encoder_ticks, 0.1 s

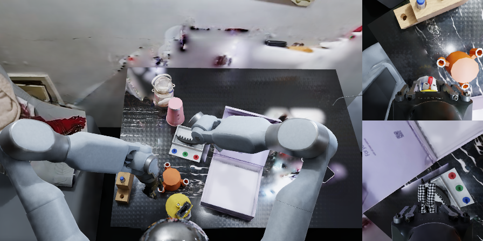R joints 47 74 -108 95 -52 34 -29, 571 -98 163, 40 -3 -91, -64 71 -30, 27. L joints -50 -59 114 -117 128 -23 -32, 319 78 125, -9 -17 -98, 89 -46 0, 35. Camera -31 -5 1344, 49 0 -87, 3 -100 1
2579,2894,823,3128,1455,2433,1717,27,1482,1372,3349,719,3508,1791,1686,35

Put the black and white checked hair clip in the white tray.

2545,2910,810,3074,1352,2434,1809,0,1482,1372,3349,719,3508,1791,1686,36
